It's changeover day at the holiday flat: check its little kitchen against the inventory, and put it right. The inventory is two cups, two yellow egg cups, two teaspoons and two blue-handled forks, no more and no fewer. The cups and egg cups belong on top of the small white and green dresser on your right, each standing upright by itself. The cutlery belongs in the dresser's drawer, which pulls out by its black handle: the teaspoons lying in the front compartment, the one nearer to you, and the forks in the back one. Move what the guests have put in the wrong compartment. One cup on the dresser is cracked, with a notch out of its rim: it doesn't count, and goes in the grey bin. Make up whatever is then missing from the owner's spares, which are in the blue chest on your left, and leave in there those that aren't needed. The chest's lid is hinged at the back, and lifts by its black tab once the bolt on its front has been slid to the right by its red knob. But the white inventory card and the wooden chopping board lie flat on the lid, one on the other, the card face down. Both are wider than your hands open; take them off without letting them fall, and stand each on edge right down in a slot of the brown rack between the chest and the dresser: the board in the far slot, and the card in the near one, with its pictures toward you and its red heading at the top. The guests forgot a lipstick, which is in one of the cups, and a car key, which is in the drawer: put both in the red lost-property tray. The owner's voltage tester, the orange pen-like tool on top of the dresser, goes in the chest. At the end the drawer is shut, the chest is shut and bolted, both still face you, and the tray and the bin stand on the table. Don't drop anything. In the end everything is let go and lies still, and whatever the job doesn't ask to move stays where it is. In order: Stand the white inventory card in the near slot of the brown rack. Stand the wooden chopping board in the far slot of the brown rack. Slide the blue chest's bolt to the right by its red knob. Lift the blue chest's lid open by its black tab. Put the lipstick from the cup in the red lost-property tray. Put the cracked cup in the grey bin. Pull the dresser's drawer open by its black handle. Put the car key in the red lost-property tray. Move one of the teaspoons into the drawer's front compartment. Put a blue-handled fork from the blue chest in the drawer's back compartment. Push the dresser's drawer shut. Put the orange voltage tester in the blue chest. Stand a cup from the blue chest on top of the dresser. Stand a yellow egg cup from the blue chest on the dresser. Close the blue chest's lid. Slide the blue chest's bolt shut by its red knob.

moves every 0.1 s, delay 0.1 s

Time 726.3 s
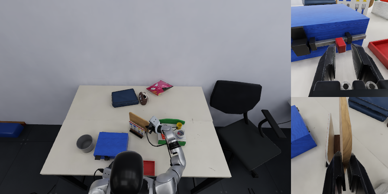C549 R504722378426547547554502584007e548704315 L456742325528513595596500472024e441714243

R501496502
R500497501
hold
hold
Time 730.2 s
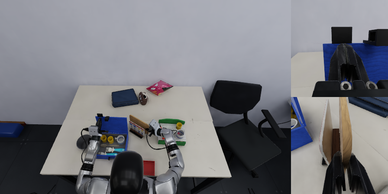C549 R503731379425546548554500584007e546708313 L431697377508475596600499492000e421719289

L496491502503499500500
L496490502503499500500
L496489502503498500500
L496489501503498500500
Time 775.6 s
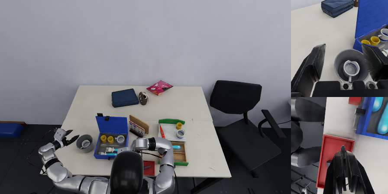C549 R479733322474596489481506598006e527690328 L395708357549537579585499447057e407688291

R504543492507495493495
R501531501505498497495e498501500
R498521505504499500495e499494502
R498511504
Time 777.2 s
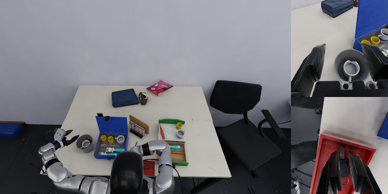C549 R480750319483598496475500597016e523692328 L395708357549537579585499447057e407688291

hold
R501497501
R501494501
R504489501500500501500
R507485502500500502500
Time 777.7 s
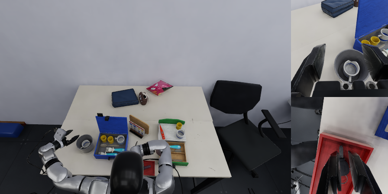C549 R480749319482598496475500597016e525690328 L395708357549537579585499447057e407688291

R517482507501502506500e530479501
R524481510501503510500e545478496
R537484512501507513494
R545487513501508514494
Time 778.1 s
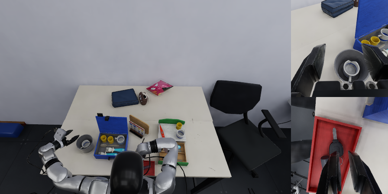C549 R488742324475597498481497598015e537684326 L395708357549537579585499447057e407688291

R555485516503510510500
R559483514504510506500
R562485514503508499500
R565489515501506494500
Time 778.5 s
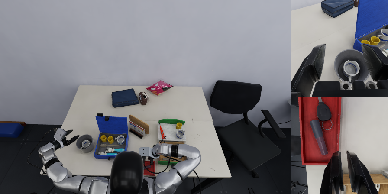C549 R510736330466594508499492600011e559676311 L395708357549537579585499447057e407688291

R566495519498503488500
R570498525497502484500
R567506527495500481500
R565511528495500480500
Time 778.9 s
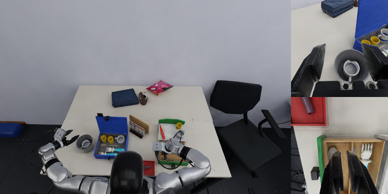C549 R532734337478597506502494600011e565671301 L395708357549537579585499447057e407688291

R552514523496500483500
R542514519497500486500
R527513510498500491500
R517512505499501494500e499511504
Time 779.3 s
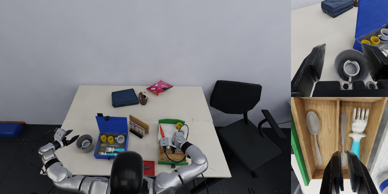C549 R547738344495600502499498600011e563673305 L395708357549537579585499447057e407688291

R509507501499501497500e501508500
R505502503
R504498504
R504500502
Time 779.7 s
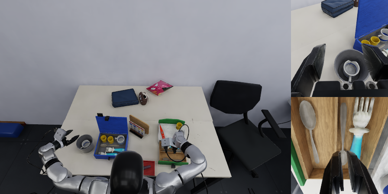C549 R549740345498600500499500600011e563676306 L395708357549537579585499447057e407688291

R504500501
R504500501
R503501501
R503501500
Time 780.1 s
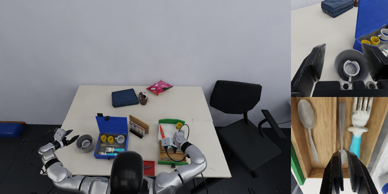C549 R550740345498600501499499600011e563676306 L395708357549537579585499447057e407688291

hold
hold
hold
R500503500
R501506500500501500500
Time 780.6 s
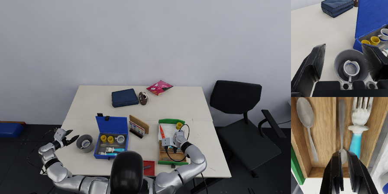C549 R550740345499600500500500600011e563676306 L395708357549537579585499447057e407688291

R501513499500502500500
R500519500
R500519500
R501517500
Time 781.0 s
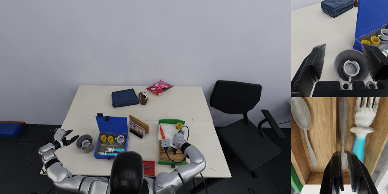C549 R550744345499600500501500600011e563678307 L395708357549537579585499447057e407688291

R500511500
R499508499
R499504498
R500503498
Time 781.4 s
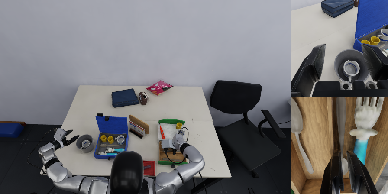C549 R551748346499600502502498600011e562680308 L395708357549537579585499447057e407688291

R499502497
R499502497
R499502497
R500502498
R500502498499501500489
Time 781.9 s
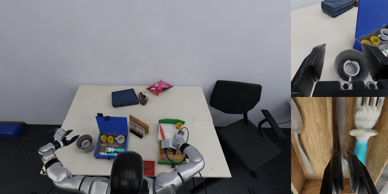C549 R551749346499600502502498600011e562680308 L395708357549537579585499447057e407688291

R500502498499500500490
R500502497
R499501497
R500501497
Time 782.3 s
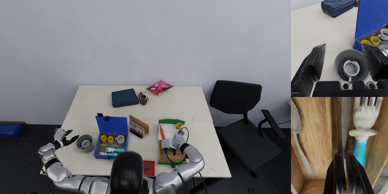C549 R551749346500600502502498600005e562680308 L395708357549537579585499447057e407688291

R500501498
R500501498
R500501498
R500501498
hold
hold
hold
R500501498
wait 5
R500500498
R500498499
R500493498
R500489499
R499480498
R499474496500500500496
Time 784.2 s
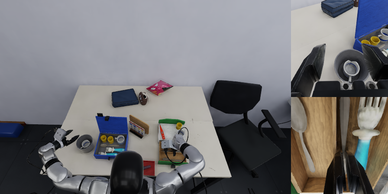C549 R551748345499600500501500600005e562680308 L395708357549537579585499447057e407688291

R497476490
R494482489503498500496
R492491489504498500496
R492497491505498500496
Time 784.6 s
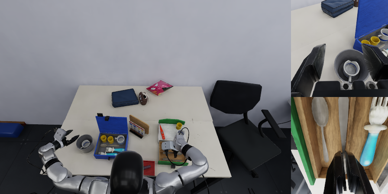C549 R550742338500600496501504600005e564675303 L395708357549537579585499447057e407688291

R494501497505499501496
R497503500505500501496
R498501505505500501496
R500498506504500500496
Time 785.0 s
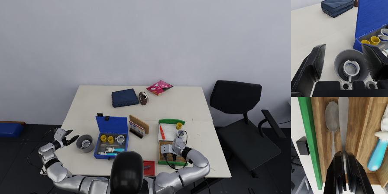C549 R548743334499600497499503600005e565675301 L395708357549537579585499447057e407688291

R500496508504500500496
R501496507504500500496
R500496508504500500496
R500496508504500500496
R500496507504500500496
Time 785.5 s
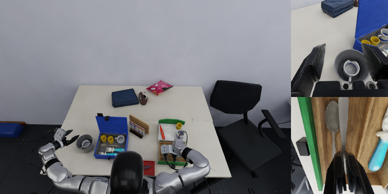C549 R548743334499600497500503600005e565675301 L395708357549537579585499447057e407688291

R500497506503500500496
R500498503
R500499502
hold
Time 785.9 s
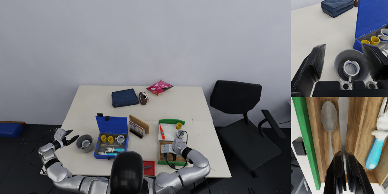C549 R549743336499600500500500600005e565675301 L395708357549537579585499447057e407688291

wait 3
R499502500500502500496
R498504499500503499496
R497509499500505499496
R497514498499506499496
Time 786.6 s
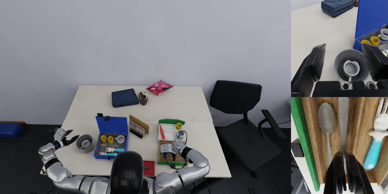C549 R548743336500600501502499600005e565675302 L395708357549537579585499447057e407688291

R498515498499505499496
R500513498499503499496
R502508499
R502506498
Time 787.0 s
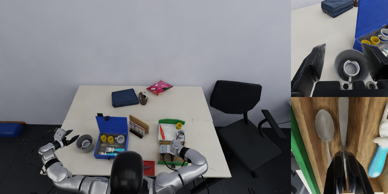C549 R546747336501600501505499600005e564677304 L395708357549537579585499447057e407688291

R502504498
R501503497
R501503497499500500514
R501503497499500500512
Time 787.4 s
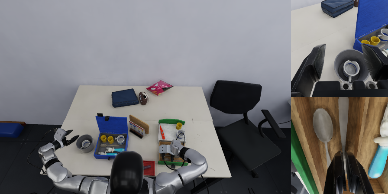C549 R547748336501600501506499600007e564678304 L395708357549537579585499447057e407688291

R501502497499500500508
R501501498
hold
hold
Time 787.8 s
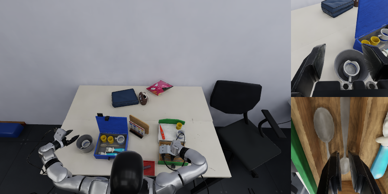C549 R547748336501600500506500600016e564678304 L395708357549537579585499447057e407688291

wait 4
R500497500
R500494500
R496485501
R492479501500500501500
R478474503499500504500
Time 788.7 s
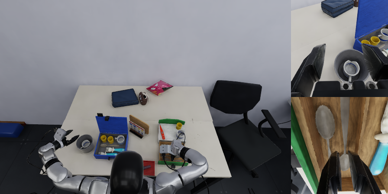C549 R547746336501600501506499600016e564677304 L395708357549537579585499447057e407688291

R467472503498500507500
R448473505498499511510
R435476505498499514510
R426478506499498517505
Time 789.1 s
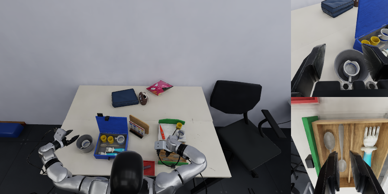C549 R534737337492600498506502600023e562675308 L395708357549537579585499447057e407688291

R424477508502498518500
R422477509505497520500
R422476510507497521500e472521526
R422479511507498521500e466524524
